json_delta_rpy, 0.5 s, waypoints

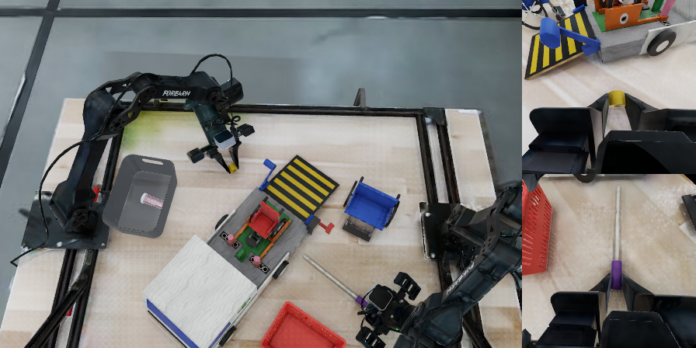R -173 -241 14, 30 40 -87, 80 -60 -1, 16. L 167 96 33, -60 -38 -71, -55 84 2, 21. Camera -309 -5 1013, 42 2 -91, 3 -100 -1

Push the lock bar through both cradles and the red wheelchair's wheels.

{"right": {"position": {"x": 1.4, "y": -1.5, "z": 17.6}, "rotation": {"roll": 0.3, "pitch": -0.7, "yaw": 0.0}, "grip": 0.00}, "left": {"position": {"x": 0.3, "y": -0.2, "z": 0.0}, "grip": 0.00}}
